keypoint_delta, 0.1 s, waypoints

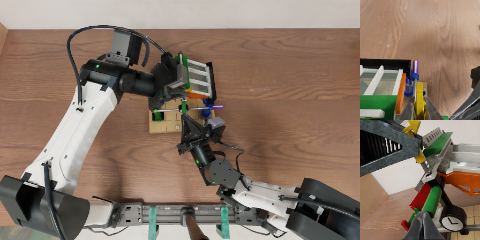R 17 575 208, -43 -7 90, 75 53 40, 0. L 13 517 258, 85 53 6, 9 -4 -100, 8. Camera 784, 0 94 33, 100 0 0

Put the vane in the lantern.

R501501502501502501502502501 L499502502494508514494508498
